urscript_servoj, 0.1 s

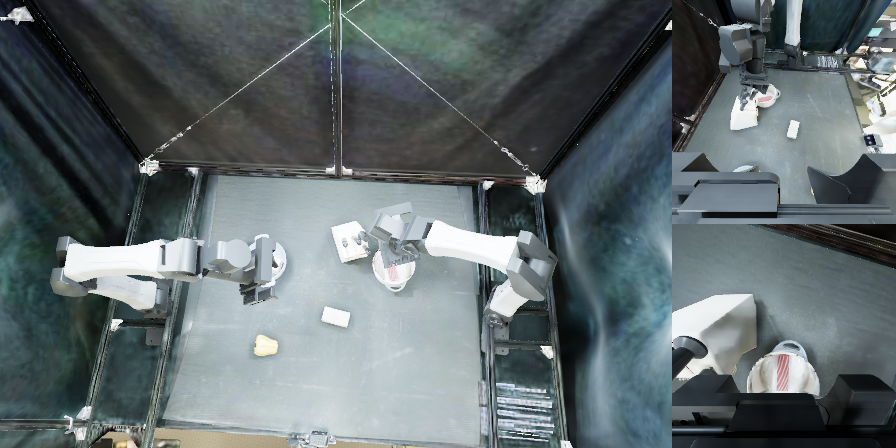R joints -18 92 65 -50 11 48, 126 -185 77, 27 13 -96, 29 -96 -5, 46. L joints -1 73 74 -42 0 0, 20 121 239, 4 -75 -66, -100 -5 -1, 74. Camera -277 -51 1341, 38 2 -93, 3 -100 -1
servoj([-0.3145, 1.6032, 1.1377, -0.8711, 0.1883, 0.8309]) # right
rq_move(96) # right
servoj([-0.0124, 1.2714, 1.2881, -0.7404, 0.0010, 0.0076]) # left
rq_move(0) # left

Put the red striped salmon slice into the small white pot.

servoj([-0.3140, 1.5260, 1.2285, -0.9611, 0.1848, 0.8325]) # right
rq_move(66) # right
